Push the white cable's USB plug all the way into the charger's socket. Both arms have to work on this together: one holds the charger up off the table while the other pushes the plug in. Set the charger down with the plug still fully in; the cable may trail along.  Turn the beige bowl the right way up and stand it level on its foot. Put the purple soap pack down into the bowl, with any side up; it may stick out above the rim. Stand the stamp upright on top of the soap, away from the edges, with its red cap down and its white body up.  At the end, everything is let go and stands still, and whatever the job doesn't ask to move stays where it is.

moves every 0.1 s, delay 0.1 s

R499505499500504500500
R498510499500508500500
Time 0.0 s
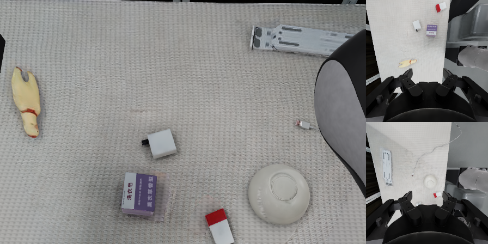C567 R552638307499600500501501400085e552554188 L427638306501600501502501400085e429555186

R496522497500519500500
R494535495500528500500
R492546493500536500500
R492553492499541500500
R492555492499543500500
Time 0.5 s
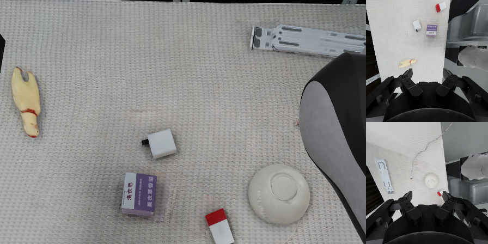C567 R551646306499600501473501404085e550554188 L427638306501600501502501400085e429555186

R493556493499544500500
R493555494498544500500
R493555494498544501500
R493555495498544501500
R493556495498544501500
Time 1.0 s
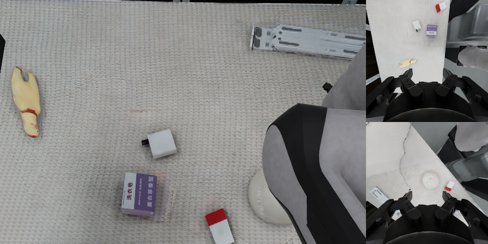C567 R548664303500600502427501432085e544552193 L427638306501600501502501400085e429555186

R492556494498544500500
R492557494498544501500
R492556494498540501500
R493556494498537501500
R495554495498527501500
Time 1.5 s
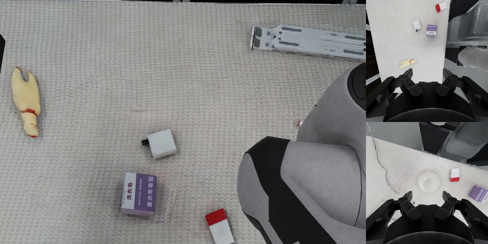C567 R545682301501600502402501479085e541549206 L427638306501600501502501400085e429555186

R495551496497519501500
R496543498497512502500
R496536499498507502500
R497527500498504502500
R497519500498503501500
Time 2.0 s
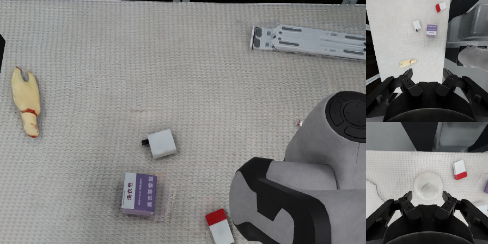C567 R545696300501600501400501499085e543547224 L427638306501600501502501400085e429555186

R497512501
R497508502
R497506502
R497506502
R497506501
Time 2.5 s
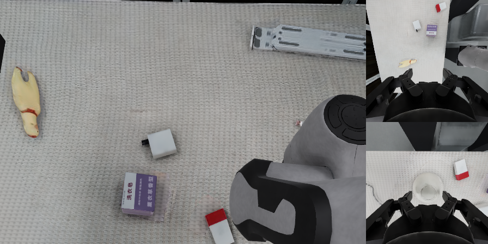C567 R544698300500600500400500500085e544547229 L427638306501600501502501400085e429555186

R497506501
R498505501
R499503501
hold
hold
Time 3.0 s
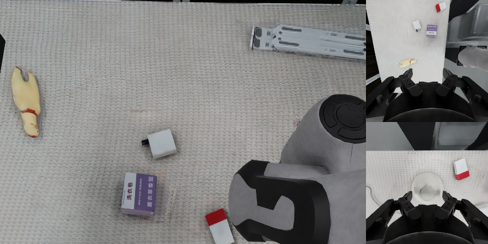C567 R544700300500600499400500501085e545547232 L427638306501600501502501400085e429555186

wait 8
R501498499
R501498500
R501498500
R501497500
R501497500
R501497500
R501498500
R500498499
hold
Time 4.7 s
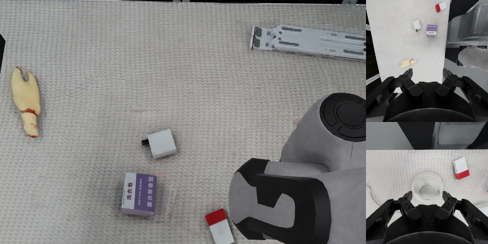C567 R544700301500600500400500501085e545547232 L427638306501600501502501400085e429555186

R500500498
R500500497
R500500497
R500500498
hold
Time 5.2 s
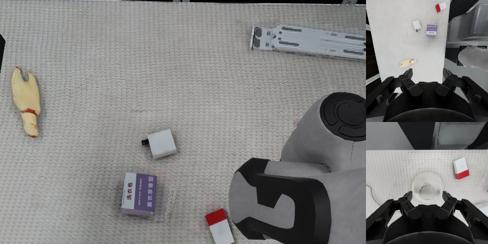C567 R544700301500600500400500501085e545547232 L427638306501600501502501400085e429555186

hold
R500500499500499500460
R500500499500499500460
R500500500500500500460
R500500500500500500460
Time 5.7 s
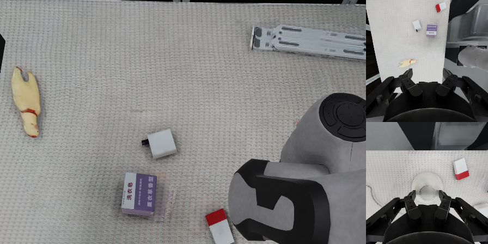C567 R544699300500600499400500501058e544547231 L427638306501600501502501400085e429555186

R500500500500500500460
R500500500500500500460
R500500500500500500460
R500499501500500500460
hold
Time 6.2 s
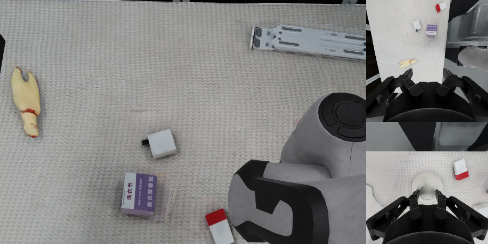C567 R544699300501600500400501500046e544547230 L427638306501600501502501400085e429555187

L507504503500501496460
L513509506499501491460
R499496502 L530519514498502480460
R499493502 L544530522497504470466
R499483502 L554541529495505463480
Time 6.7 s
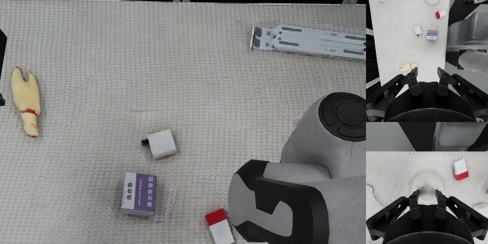C567 R544698300501600499400501500046e543547228 L432639307511599501501501400050e427554189

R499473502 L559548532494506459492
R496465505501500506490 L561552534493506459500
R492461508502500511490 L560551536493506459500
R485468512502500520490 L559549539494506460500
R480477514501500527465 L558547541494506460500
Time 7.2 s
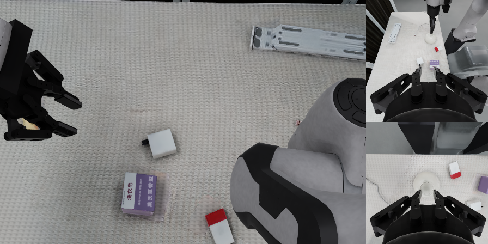C567 R543689300496600499400496500028e542547217 L456653316562578494494497400036e420548214

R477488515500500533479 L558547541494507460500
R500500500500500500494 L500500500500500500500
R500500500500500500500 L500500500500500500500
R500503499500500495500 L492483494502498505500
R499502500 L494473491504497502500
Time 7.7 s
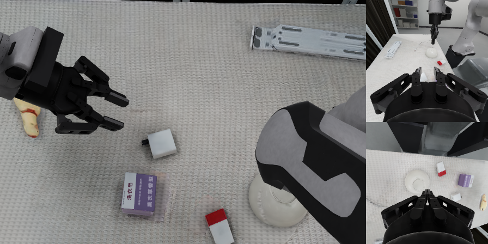C567 R539683301476597499403476499002e547547212 L469666323582556486487494401036e427549244

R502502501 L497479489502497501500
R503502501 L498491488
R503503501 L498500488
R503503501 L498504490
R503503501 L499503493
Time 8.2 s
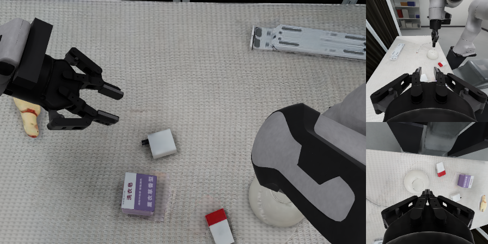C567 R538683301477597500403477498002e546547212 L468659322582557490490497401036e424547236

R503502501 L500500496
R502501501 L501498499
R502501501 L501497500
L500498500
hold
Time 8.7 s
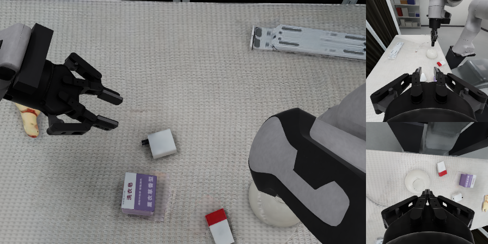C567 R539684301479598501402479499002e546547212 L468660321581558489490496401036e423547235

hold
hold
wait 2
R503503499499500498540
R505506498499501496540
R509512497499501490540
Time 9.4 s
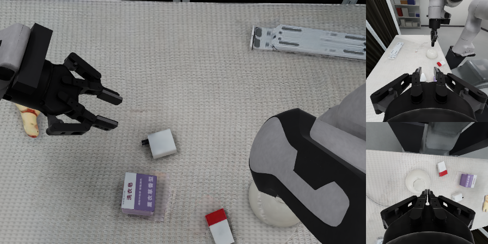C567 R539684301480598500402480499011e546547212 L468659321581558489490496401036e423547235

R512518495499501486540
R511525495499501485540
R510530495499501487540
R505533497498501492530
R501534499498500497517
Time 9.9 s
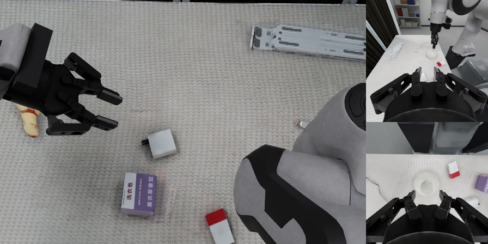C567 R544689299498600502400498501074e542547214 L468659321581558489490496401036e423547235

R498531501
R496528502497500502500
R495522502497501502500
R495517503498501502500
R494511504
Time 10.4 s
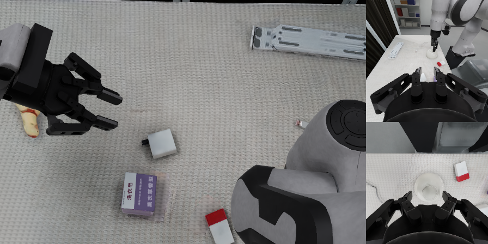C567 R546697298501600501400501500085e543547225 L468659321581558489490496401036e423547235

R494507505
R495506505
R495505505
R495505505
R495505504
R496505503
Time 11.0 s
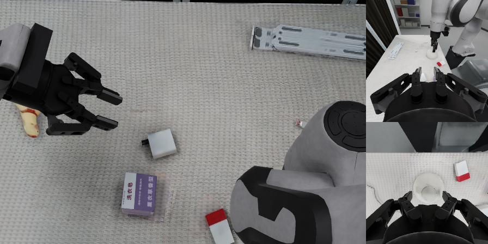C567 R545699299501600501400501501085e544547228 L468659321581558489490496401036e423547235

R498504502
R499502501
hold
hold
R501498499
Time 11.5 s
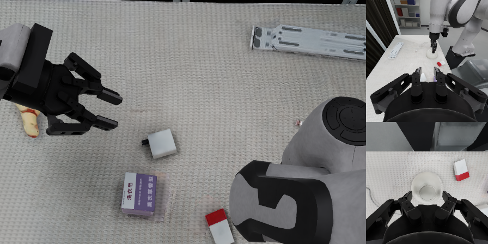C567 R544700299499600499400499501085e545547232 L468659321581558489490496401036e423547235

R501498499
R501498499
R501498499
R501498499
R501498499
R501498499
R501497499500500500487
R501497499500500500487
R501497499500500500479
R501497499500500500490
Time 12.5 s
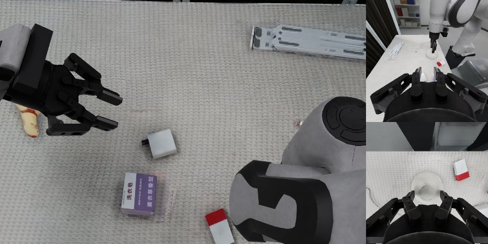C567 R544700300499600499400499501071e545547232 L468660321581558489490496401036e423547235

R501497499500500500492
R501498498
R501499497
R501499497
R500500497
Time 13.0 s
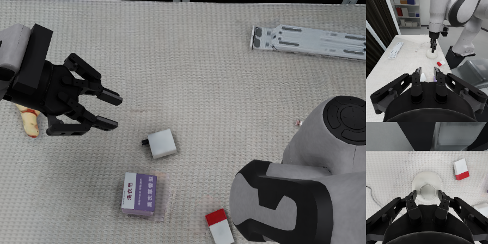C567 R544700300499600500400499501062e545547231 L468660321581558489490496401036e423547235

hold
hold
hold
R499500500500500500494
R500500501500499500494
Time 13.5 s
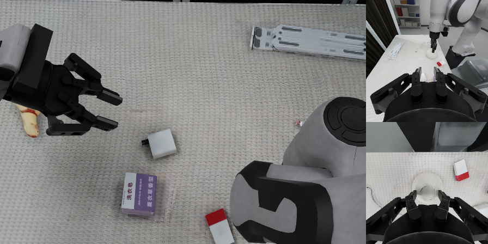C567 R544700299499600499400499501062e545547231 L468660321581558489490496401036e423547235

R500500501500499500495
hold
hold
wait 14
R500500500500500500492
R500500500500500500492
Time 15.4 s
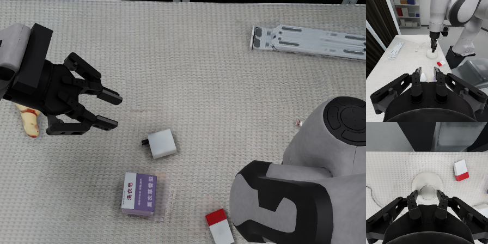C567 R544699299499600500400499501056e545547231 L468660321581558489490496401036e423547235

R500501500500500500493
hold
R500502498
R500502498
R500502498
R500502498
R500502498
R500501499
R500501499500500500495
R500501499500500500495
R500502499499500500495
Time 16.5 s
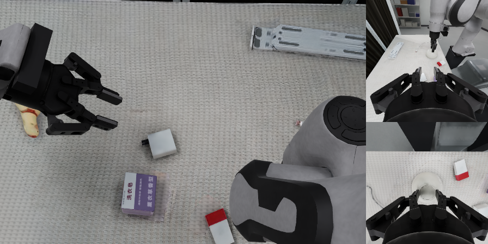C567 R544699300499600500400499501047e545547230 L468660321581558489490496401036e423547235

R500502498
R500502498
R500502498
R500502498
R500502498
R500502498
R500502498
R500502498499501500460
R500502498
R500502498
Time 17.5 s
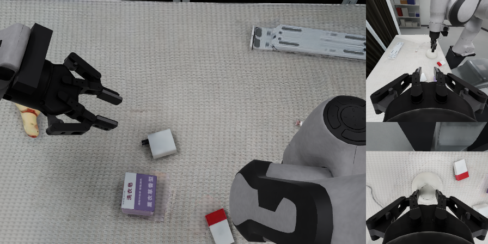C567 R544699300500600500400500500047e545547230 L468660321581558489490496401036e423547235

R500502498
R500502498
R500502498
R500502498
R500502498
R500502498
R500502498
R500502498
R500502498
R500502498
R500502498
R500502498
R500502498
R500502498
R500502498
R500502498
R500502498
R500502498
R500502498
R500502498 L506504504500501495500
R500502498 L513509508499502491500
R500499498 L526523519499504481500
R500496498 L536536528498505474500
R500485498 L542548535497506469500
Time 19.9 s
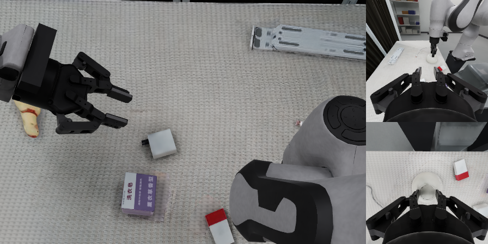C567 R544699300500600500400500500047e544547229 L473659322588546488488497401036e426550243

R500474498 L545558539497507468500
R497464502500501505490 L537553535497507474500
R494457508503500509490 L529544529498506480500
R486461513504500519490 L516524520500504488500
R479469515503500526490 L506506514501502495500
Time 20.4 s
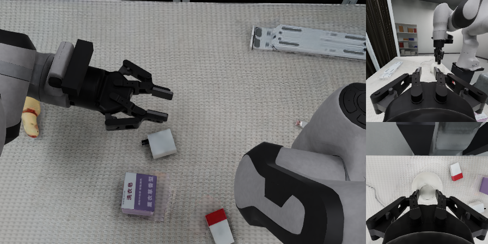C567 R544692299494600497400494501046e544547222 L489677331597511480480496402036e436568279

R474478516502500532490 L500493509
R471485517501501535490 L498488506
R471489520501501537490 L498488503
R471493522500501537490 L499490501
R473497524499501537490 L499493499
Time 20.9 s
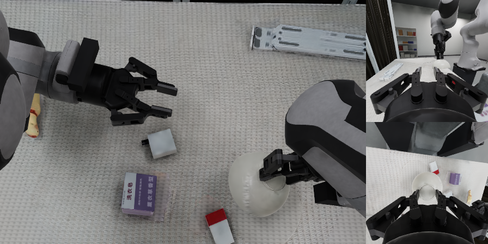C567 R535684302454589500411454500046e550546219 L490678335598507479479498402036e437574284

R474499525498500536490 L499496498
R475501527498500536490 L499500496
R476502527498500536490 L499502496
R478503528499501536490 L498503496
R480503527499501537490 L499503497
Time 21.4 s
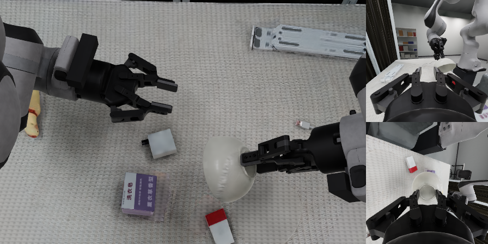C567 R524680307418557500443418500046e557548239 L490676335598507479479499402036e436572283

R482503527499501537490 L499502498
R483503527499501537490
R484504527499501535490
R484505526499501534490
R486506522499501527490
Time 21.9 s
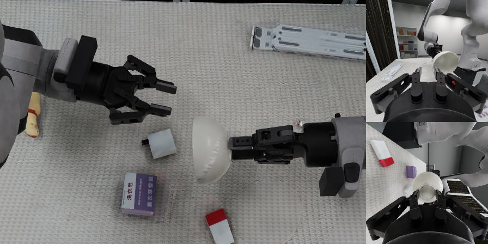C567 R517677313401513500487401500046e563559265 L489676334598508480480498402036e436572282

R488506519499501521490
R493505515499501513490
R496502512500501507490
R499500510500501504490
R500498509
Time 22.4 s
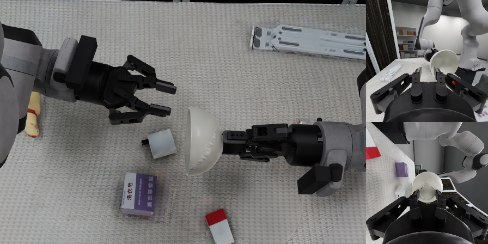C567 R513679316400493500507400501046e567570280 L489676334598508479479498402036e436572282

R500499509
R500500508
R500501506
R500502504
R500502502
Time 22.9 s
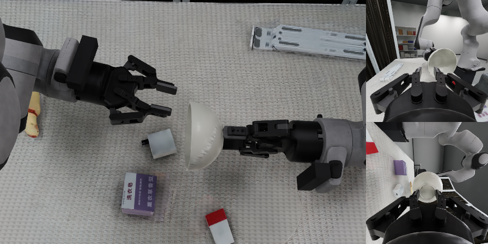C567 R513678317400491501509400500046e567571280 L490676334597508479479498402036e437572282

R500502501
hold
hold
hold
hold
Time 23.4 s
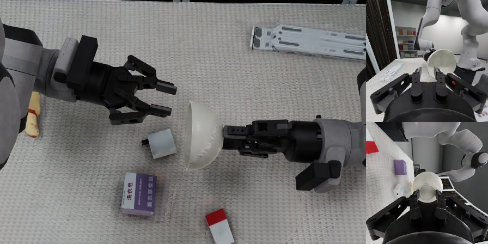C567 R513679318400490501510400500046e568572281 L490677334597508479479498402036e437572282

hold
L503501500
L506501500
L514501499
L520502498500500501500
L525502498
L528501498
L526499499
L523498499
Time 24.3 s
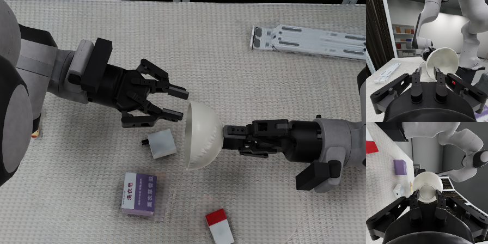C567 R513679318400490501510400500046e568572281 L496678332597511476476498403036e439572282

L516497500500497499500
L511497501500497499500
L507496502500496499464
L505495503500496499464
L504495503500496499464
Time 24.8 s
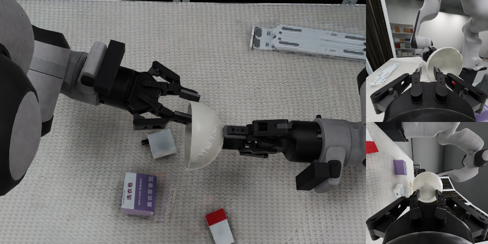C567 R513679318400490501510400501046e568572281 L500679332596511476476498403028e441572281

L504495502500496498479
L504495501500497498493
L504496501501497498494
L504496500501498498494
L504497500501499498494
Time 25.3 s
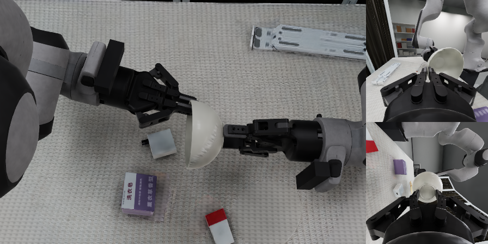C567 R513678318400490502510400500046e568572281 L500678332597512478479497402006e441571281

R499500498 L503497499
R498501498 L502497499
R498501498 L502498499
R498501497 L502498499
R498501497 L502498499
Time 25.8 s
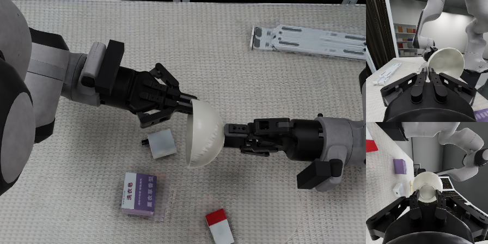C567 R514678319400490502510400500046e568571281 L500678332597511479480497402006e440571281

R498501497 L502498499
R498501498 L502498499
R498501498 L502498499
R498501498 L502498499
R498501498 L502498499
R498501498 L502498499
R498501498 L502498499
R498501498 L502498499
R498501498 L502498499
R498501498 L502498499
R498501498 L502498500
R498501498 L502498500
R498501498500499499518 L502498500
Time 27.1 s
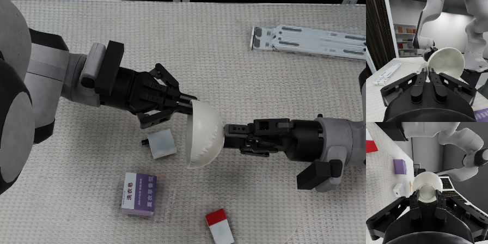C567 R514678318400490502510400500046e568571281 L500678332597511479480498402006e440571281

R498501498500499499518 L502498500
R498501498500499499518 L502498500
R499501499500499499510
L494503503
L494503503
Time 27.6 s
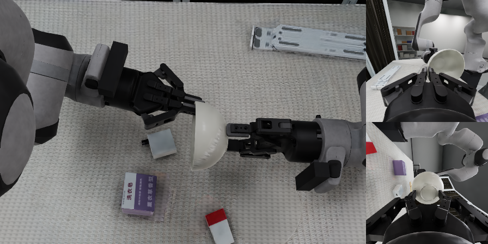C567 R513678318401490501510401501064e568571281 L502677331597509479478500402005e441571280

L494503503
L494503502
R501501501 L495503502
R502501501 L496503501
R502500501 L498502500
R507501501 L500502499
R512501500 L501502499
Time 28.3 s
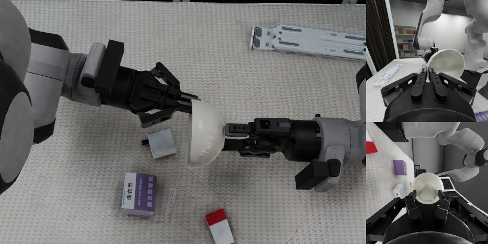C567 R513678318400491501509400501064e567571280 L501677332597510480480498402005e440571280

R521502500 L502503502500501505495
R530503500 L503505505500501509495
R530502501 L506508513500501519495
R528500501 L509508519501502527495
R519499501500500504500 L511507525502502534495
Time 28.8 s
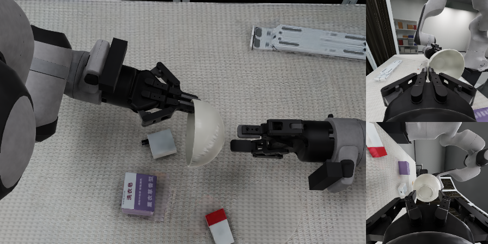C567 R519679318400494501506400500064e569571280 L501681334596520480481494402005e442569279

R511499500500500504500 L513504529502502537495
R506500500500499504500 L513505530502502539495
R504501499499499504500 L512507531502502539495
R503501499499499504500 L511511532502501539495
R503501499499499504500 L510513533502501539495
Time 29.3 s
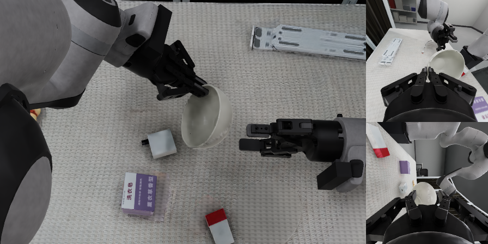C567 R522679318400494502506400500064e570571280 L505684344575563479484487402005e449564270

R504502500499499504500 L509515535501501539495
R504503501 L509517537501501539495
R503504501 L509520540502501539495
R501503501 L510523542502501540495
L510526539502501536495
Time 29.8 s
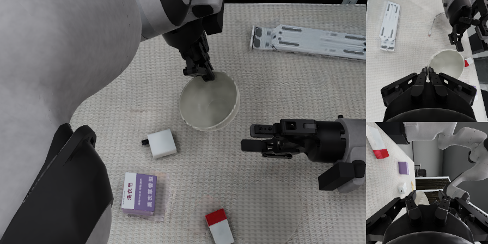C567 R523679318400491501509400501064e572573281 L508686354534592479492481402005e459567268

R497499500 L510528535501501532495
R497498500 L506531528501502523495
R498497500 L502533522500502516495
R500498499 L499531515500502510495
L497527511500501506495
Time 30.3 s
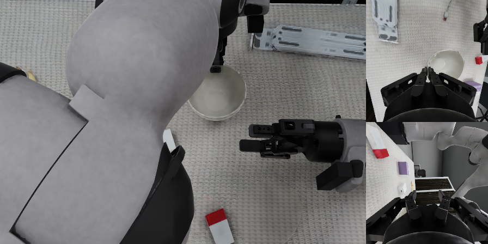C567 R523680318401490500510401501064e572574282 L512696362504598481498481402005e472580272

L497519508500501504495
L499512507
L500507507
L501505507
L501504507
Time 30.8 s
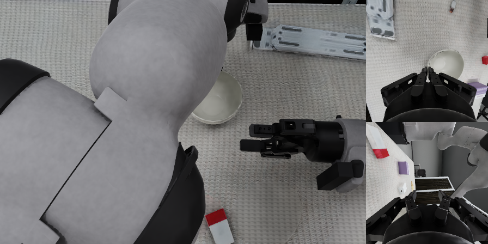C567 R523680318401490500510401501064e572574282 L511701363500598481499481402005e474584275

L501504507
L501504507
L501504507
L500504506
L500504505
L499502503
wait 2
